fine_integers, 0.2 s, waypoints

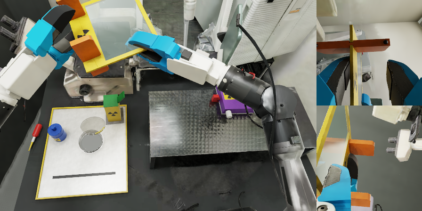R 374 -6 506, 61 79 1, 17 -12 -98, 5. L 427 119 524, 73 -64 26, -22 15 96, 59. Camera -3 10 856, 50 -12 -86, -14 -99 6
37369,-602,50583,-15660,3563,-6814,469,42738,11852,52353,12302,5346,7519,5937

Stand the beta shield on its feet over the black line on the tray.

37093,-738,51736,-15215,3626,-6990,0,41972,13137,50218,12731,5335,7591,5962
